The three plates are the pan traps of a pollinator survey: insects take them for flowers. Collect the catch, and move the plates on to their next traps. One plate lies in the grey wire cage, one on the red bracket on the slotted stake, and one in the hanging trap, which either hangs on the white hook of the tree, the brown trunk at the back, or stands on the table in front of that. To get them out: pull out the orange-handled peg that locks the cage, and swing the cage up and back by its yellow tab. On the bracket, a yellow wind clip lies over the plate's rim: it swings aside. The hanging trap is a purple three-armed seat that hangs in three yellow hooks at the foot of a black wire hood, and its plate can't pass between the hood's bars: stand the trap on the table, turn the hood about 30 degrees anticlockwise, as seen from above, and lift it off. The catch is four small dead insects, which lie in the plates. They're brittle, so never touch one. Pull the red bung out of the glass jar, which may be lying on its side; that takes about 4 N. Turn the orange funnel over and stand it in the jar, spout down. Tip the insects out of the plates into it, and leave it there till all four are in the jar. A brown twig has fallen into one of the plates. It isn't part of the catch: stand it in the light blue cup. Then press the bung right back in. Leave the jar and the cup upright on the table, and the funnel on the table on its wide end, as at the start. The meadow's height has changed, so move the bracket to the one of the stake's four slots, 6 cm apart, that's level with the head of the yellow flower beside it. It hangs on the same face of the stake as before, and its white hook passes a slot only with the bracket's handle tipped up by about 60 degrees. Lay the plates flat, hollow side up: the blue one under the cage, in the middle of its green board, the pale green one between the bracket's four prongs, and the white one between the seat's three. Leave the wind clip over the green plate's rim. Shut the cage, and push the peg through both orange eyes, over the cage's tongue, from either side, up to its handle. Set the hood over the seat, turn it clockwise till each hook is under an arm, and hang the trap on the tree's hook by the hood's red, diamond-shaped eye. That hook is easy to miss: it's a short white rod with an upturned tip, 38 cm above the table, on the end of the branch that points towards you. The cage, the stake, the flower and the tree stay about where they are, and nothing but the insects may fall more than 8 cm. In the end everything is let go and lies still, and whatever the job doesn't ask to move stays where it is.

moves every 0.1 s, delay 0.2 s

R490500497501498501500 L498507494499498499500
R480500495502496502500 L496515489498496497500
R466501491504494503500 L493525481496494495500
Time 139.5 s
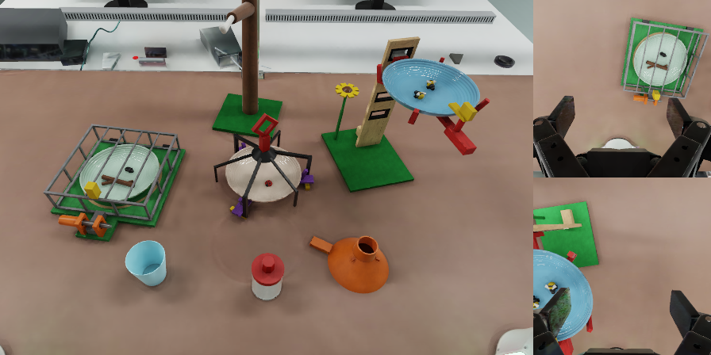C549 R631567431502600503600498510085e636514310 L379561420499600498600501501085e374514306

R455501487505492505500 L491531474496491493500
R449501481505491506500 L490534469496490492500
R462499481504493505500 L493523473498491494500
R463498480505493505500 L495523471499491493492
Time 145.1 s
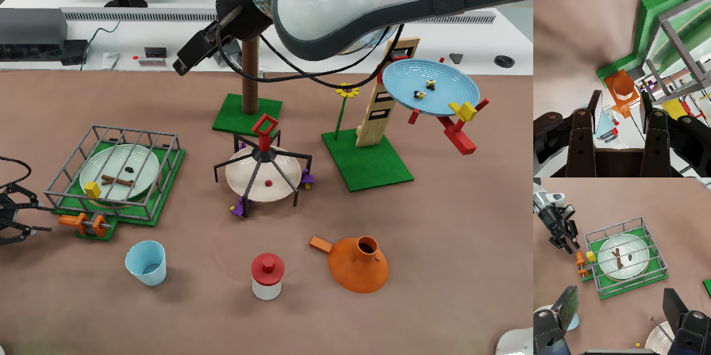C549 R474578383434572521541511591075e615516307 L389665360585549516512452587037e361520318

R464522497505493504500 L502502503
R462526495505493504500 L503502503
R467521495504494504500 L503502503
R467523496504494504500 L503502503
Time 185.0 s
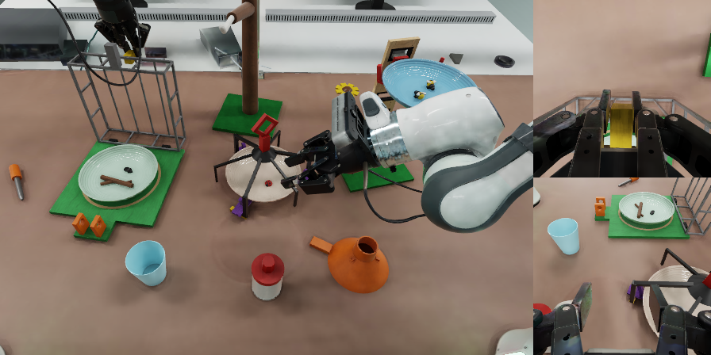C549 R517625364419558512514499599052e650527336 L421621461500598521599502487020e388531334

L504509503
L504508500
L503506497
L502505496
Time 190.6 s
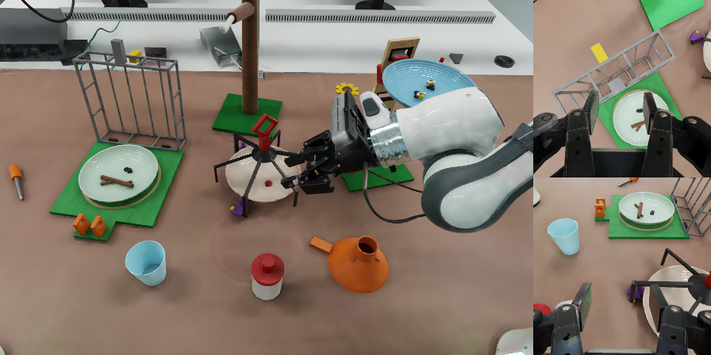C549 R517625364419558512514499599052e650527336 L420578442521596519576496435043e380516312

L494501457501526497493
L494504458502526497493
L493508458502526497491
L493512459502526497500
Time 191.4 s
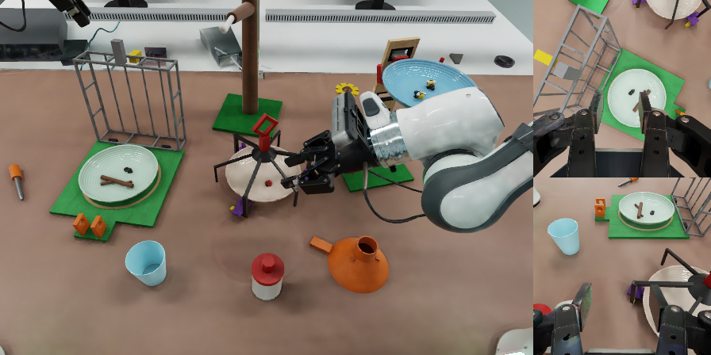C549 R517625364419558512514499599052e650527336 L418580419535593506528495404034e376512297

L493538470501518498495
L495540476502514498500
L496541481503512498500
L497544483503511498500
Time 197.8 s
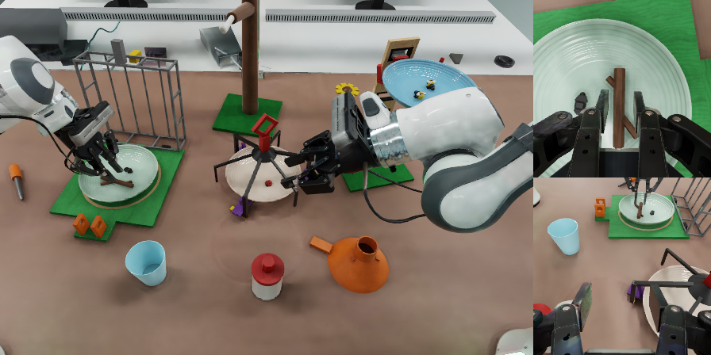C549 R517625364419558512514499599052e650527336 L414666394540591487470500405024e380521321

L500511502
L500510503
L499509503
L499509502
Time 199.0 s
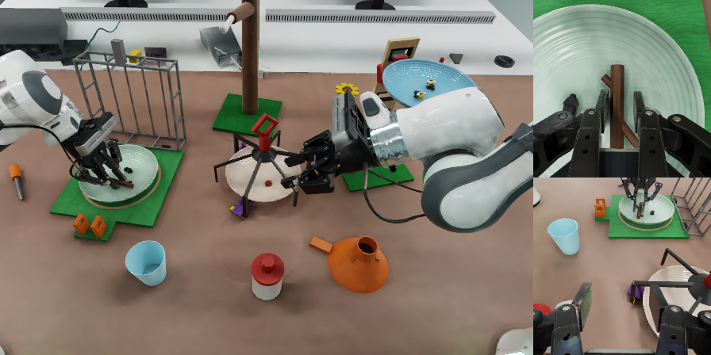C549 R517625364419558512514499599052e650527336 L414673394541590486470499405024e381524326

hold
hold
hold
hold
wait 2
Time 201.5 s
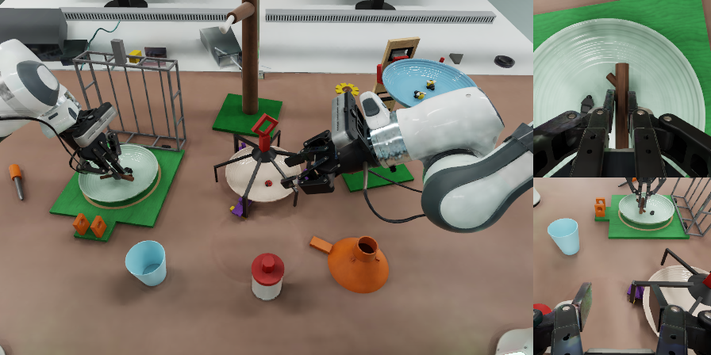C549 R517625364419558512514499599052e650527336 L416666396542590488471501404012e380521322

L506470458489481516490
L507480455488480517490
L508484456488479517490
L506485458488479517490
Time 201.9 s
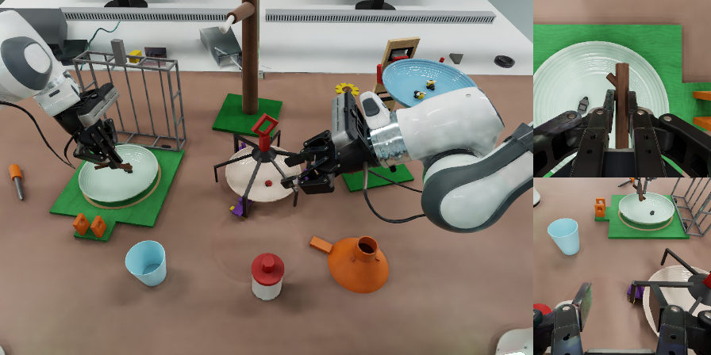C549 R517625364419558512514499599052e650527336 L419654392535593487486491401012e380516311

L505484460488479517490
L504483461489479517490
L504482462489479517490
L503482462489479518490
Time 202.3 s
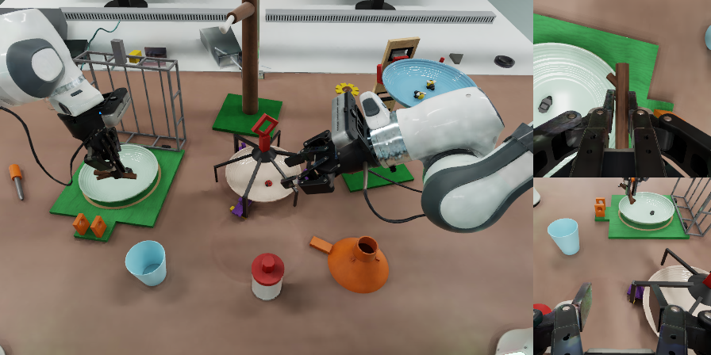C549 R517625364419558512514499599052e650527336 L424651382525595481509478403012e381514305

L503482462490479518490
L502482463490479519490
L502482465490479519490
L502482466490479519490
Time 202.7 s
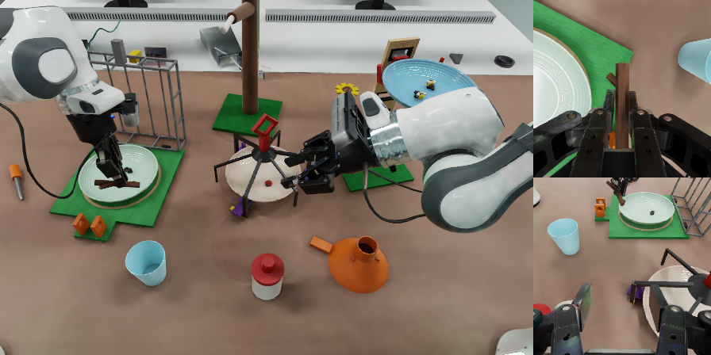C549 R517625364419558512514499599052e650527336 L429648373517595474533469411012e382513302

L503481469490479519490
L503481470491479519490
L503481471491479520490
L503481472491479520490
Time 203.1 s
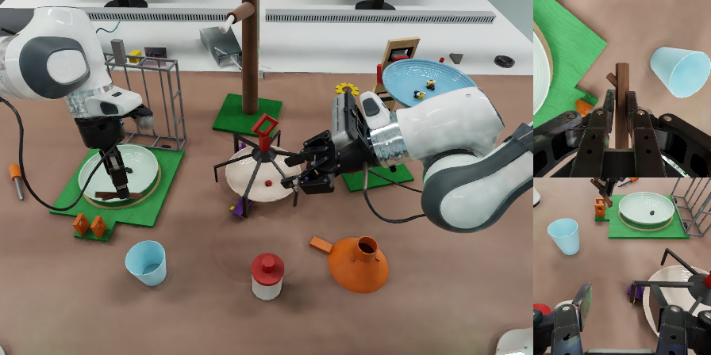C549 R517625364419558512514499599052e650527336 L433645363511593465555465424012e382513299

L503481472491479520490
L503482473491479520490
L503482472491479520490
L505483472490479519490
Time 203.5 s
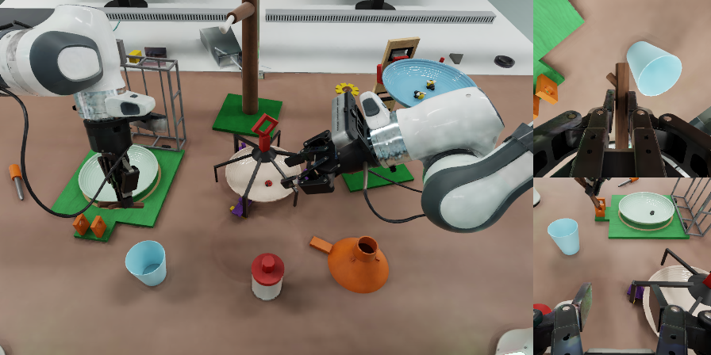C549 R517625364419558512514499599052e650527336 L438642354506590456575467442012e384513299

L507483472490479519490
L510484471489478518490
L512484471489478518490
L512485471489478518490
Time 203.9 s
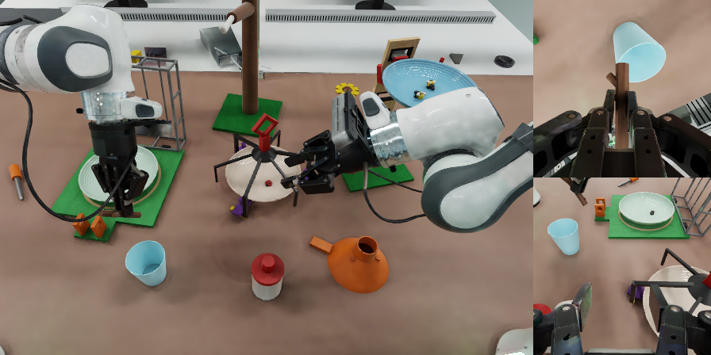C549 R517625364419558512514499599052e650527336 L440638346501585448589475462012e384513298

L512486472488478518490
L513487472488477518490
L510497476489481516490
L508505481491485514490
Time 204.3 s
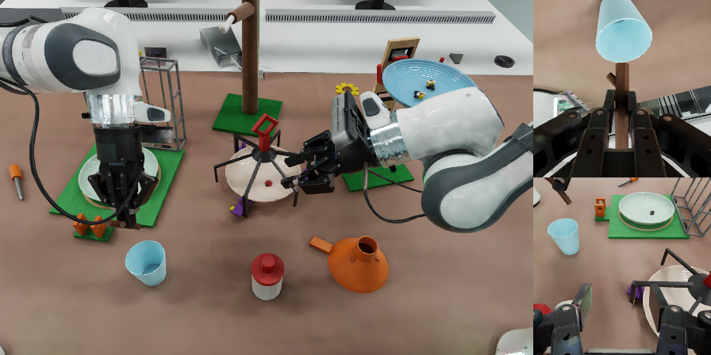C549 R517625364419558512514499599052e650527336 L445635337502579439598485484012e385513298

L505511484493488512490
L503510488494491510490
L501510492497494508490
L499510496499496506490
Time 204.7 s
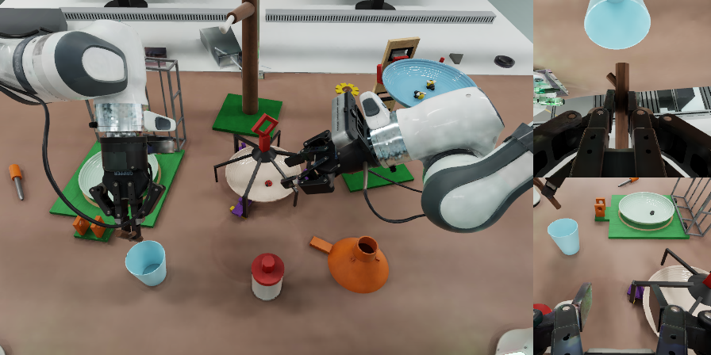C549 R517625364419558512514499599052e650527336 L448636332504574433600494499012e386514301

L499509498500497505490
L499510498500497505490
L499510497500497505490
L498511497500498505490
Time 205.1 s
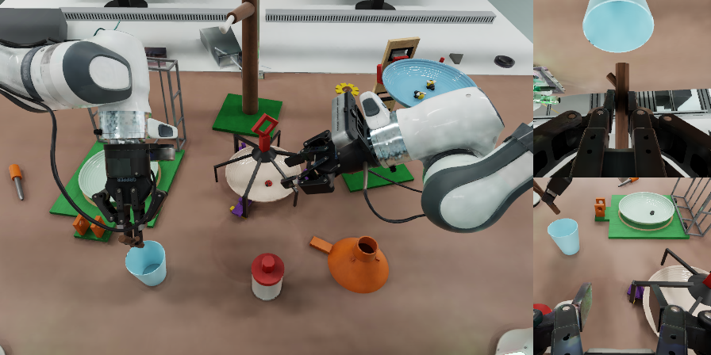C549 R517625364419558512514499599052e650527336 L448639331504573432600496501012e387515304

L498509496500498505490
L498506496500498505490
L498504497501498504490
L498502497501498504490
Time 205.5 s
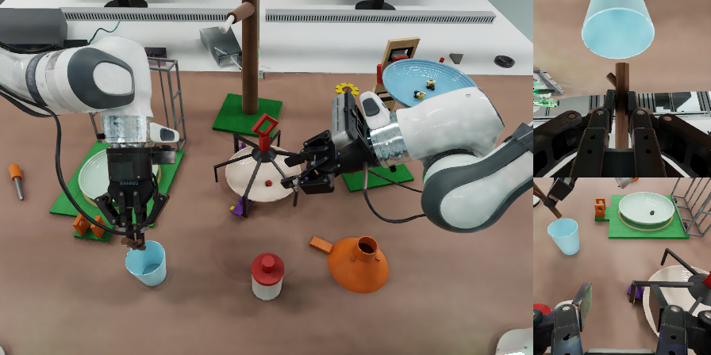C549 R517625364419558512514499599052e650527336 L448641331504573431600496502012e388515305

L497501497501498504490
L497501497501498504490
L497501496501498504490
L497501496500498504490
L497501496500498504490
L497501496500498504490
L497501496500498504490
L497501496500498504490
L497501497501499504490
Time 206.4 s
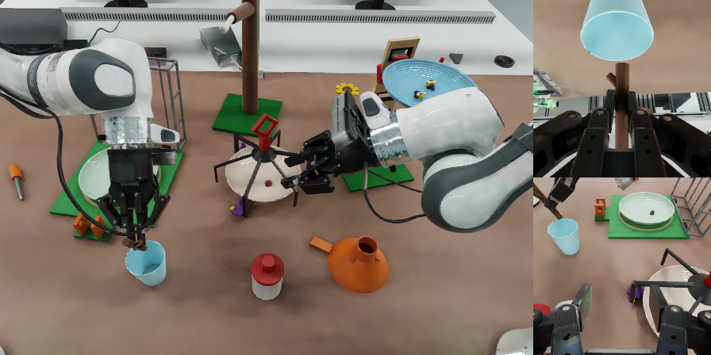C549 R517625364419558512514499599052e650527336 L449642331504573431600496502012e388515306

L497500498501499503490
L497500500
L496500501
L496500502
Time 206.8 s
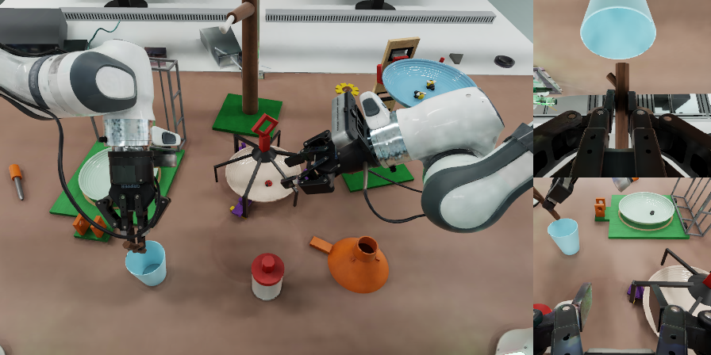C549 R517625364419558512514499599052e650527336 L449642330503572431600499503012e389515306

L496500502
L496500502
L496500502
L496500502
L496500501
L496499501
L497499501
L497499501
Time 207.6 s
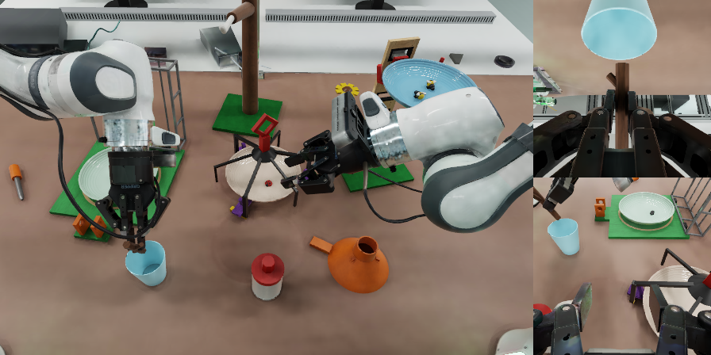C549 R517625364419558512514499599052e650527336 L449642330504573431600499504012e389515306

L497499501
L497507500
L497515500
L497524500
L498530500
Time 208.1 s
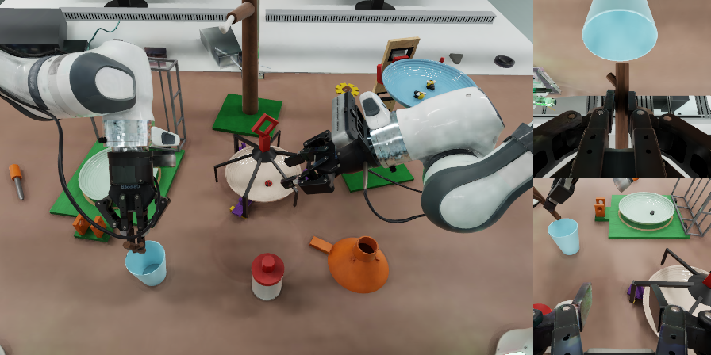C549 R517625364419558512514499599052e650527336 L449643330504573432600499505012e389516306

L498525500
L499524501
L499522502
L499520502499503499490
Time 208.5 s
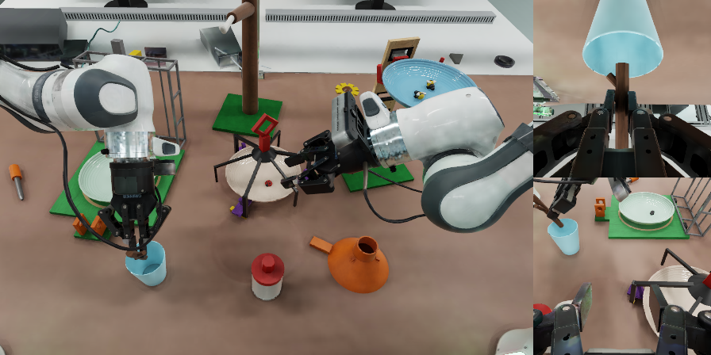C549 R517625364419558512514499599052e650527336 L448650330504574433600500506012e390517308

L499517502499503499490
L499515502499504499490
L499514502499504499490
L499513503500504499490
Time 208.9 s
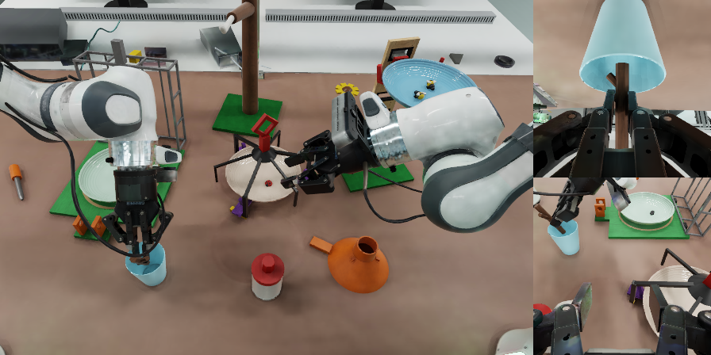C549 R517625364419558512514499599052e650527336 L448655330504573432600501507012e392518312

L498513504500504498490
L498513504500504498490
L498511503499504498490
L498509503499504498490
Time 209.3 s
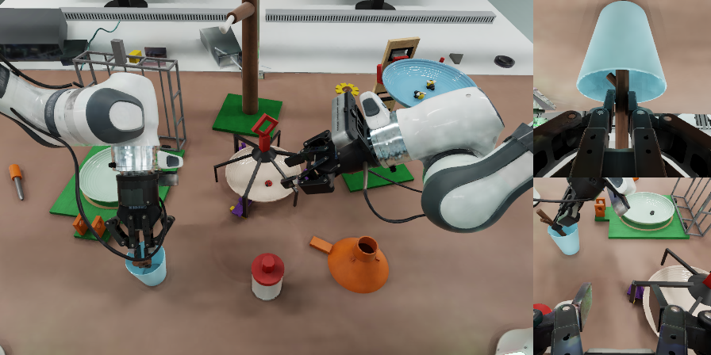C549 R517625364419558512514499599052e650527336 L448657330504573432600501507012e393519314

L498506503499504498490
L498505503500504498490
L499504503500504498490
L499503503500504498490
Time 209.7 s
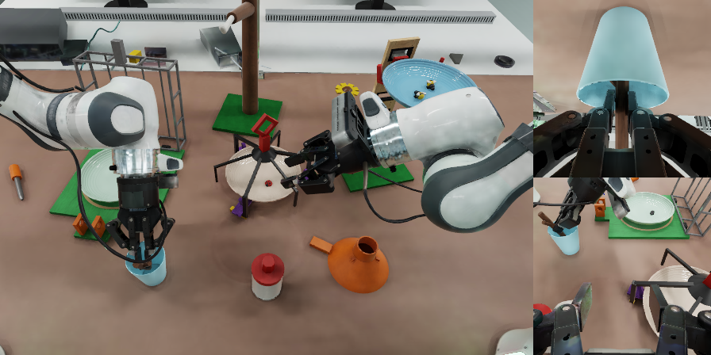C549 R517625364419558512514499599052e650527336 L448659330504573432600501507012e393520315

L499503503500504498490
L499503503500504498490
L499503503500504498490
L498503502499504498490
L498503502499504498490
L498503502499504499490
L499502503499503499490
L499502503500503499490
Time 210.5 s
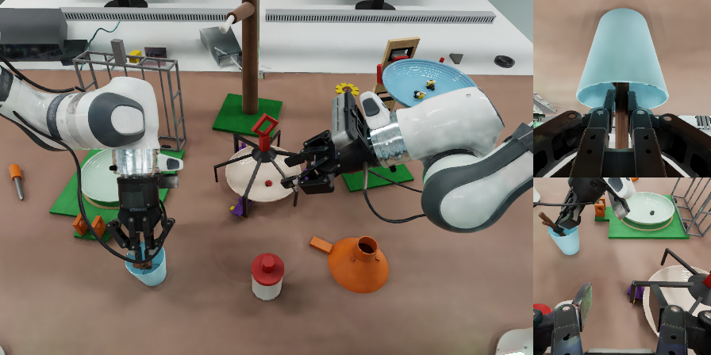C549 R517625364419558512514499599052e650527336 L448659330504573432600501506012e393520315

L499502503500503499490
L499502503500503499490
L499502503500503499490
L499502503500503499490
L499502503
L500501503
L501501502
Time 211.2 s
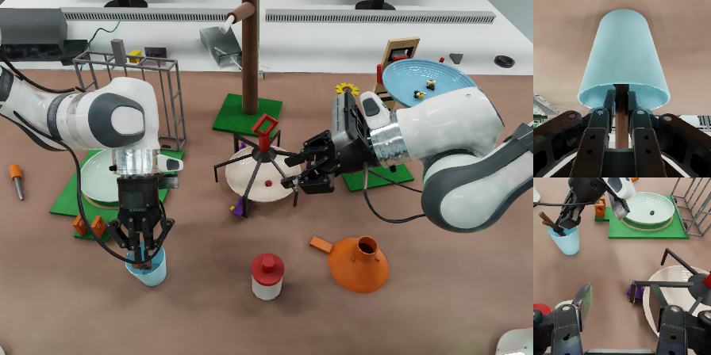C549 R517625364419558512514499599052e650527336 L448660330503573432600500505012e393520315

hold
hold
hold
L500499501499500501514
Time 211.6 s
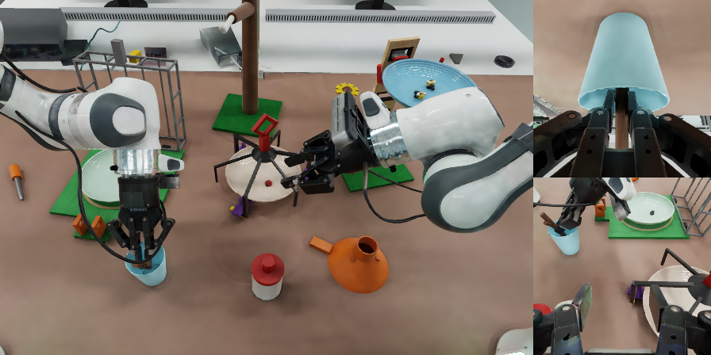C549 R517625364419558512514499599052e650527336 L448660330503573432600500504012e393520316

L500499500499500501511
L500499500499500501511
hold
hold
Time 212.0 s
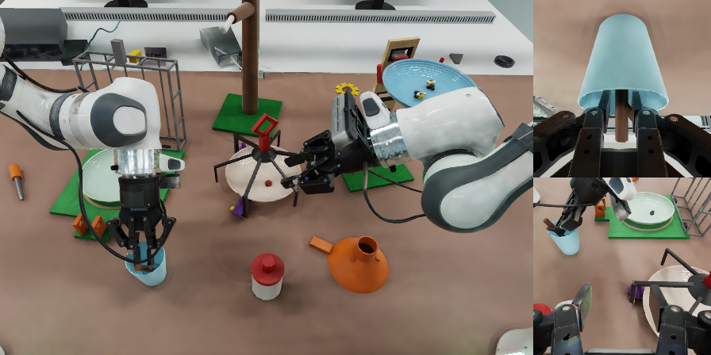C549 R517625364419558512514499599052e650527336 L448660331503574432600500503022e394521316

L500498499
L500498499
L500498499
L499498498
L499498498
hold
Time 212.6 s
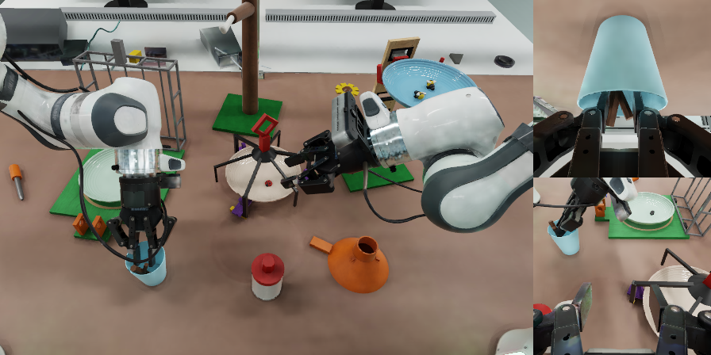C549 R517625364419558512514499599052e650527336 L448660331502573432600500503023e394521316

hold
hold
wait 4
L500491503
L500482505
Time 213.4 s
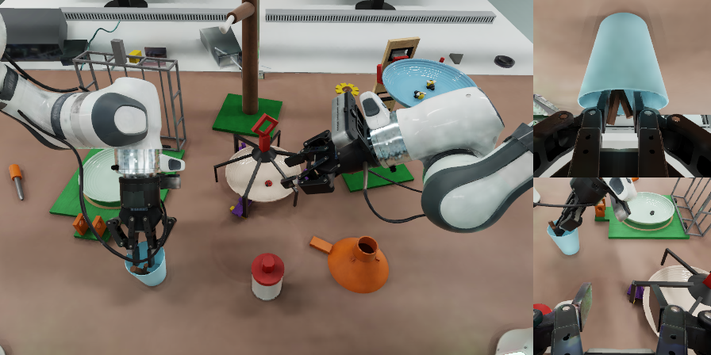C549 R517625364419558512514499599052e650527336 L448660330502573431600500503023e394521316

L500470509
L499460511
L507459512501496499506
L514461512500491498506
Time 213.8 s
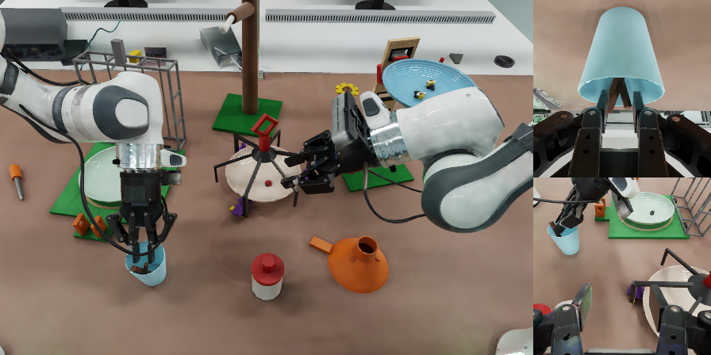C549 R517625364419558512514499599052e650527336 L448656332502572430600501503023e393520316

L527477510497485497516
L539491506494480495511
L535500503494482495510
L540507504493480495511
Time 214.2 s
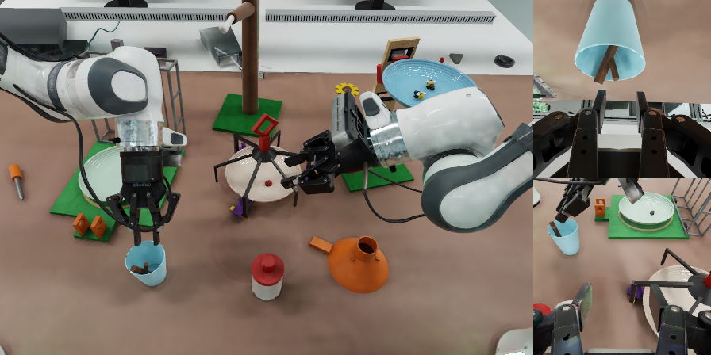C549 R517625364419558512514499599052e650527336 L451647335504572431600502508029e392519313

L546512507493478494511
L541512507494481495510
L543513508494480495511
L548513509493478495510
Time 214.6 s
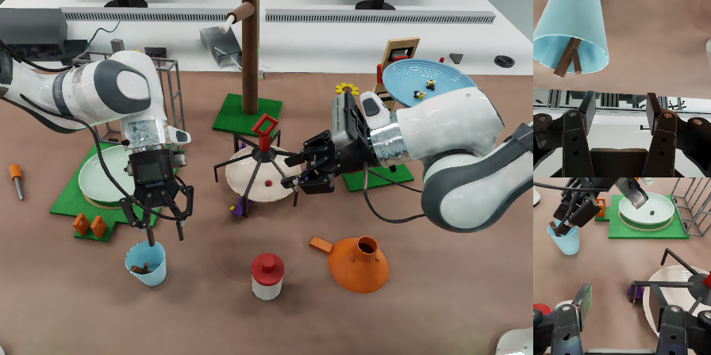C549 R517625364419558512514499599052e650527336 L462648336521566428596499528050e393520316

L543510508495481495511
L545511508494480495511
L549511508494478495511
L542509508495481496510
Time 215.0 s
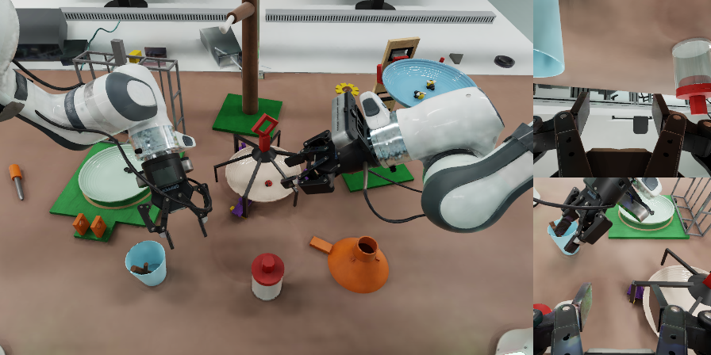C549 R517625364419558512514499599052e650527336 L473651338536561429590499544061e395524321

L544510508494480497511
L547511509494478496511
L541509509495481497510
L536513502497485498505
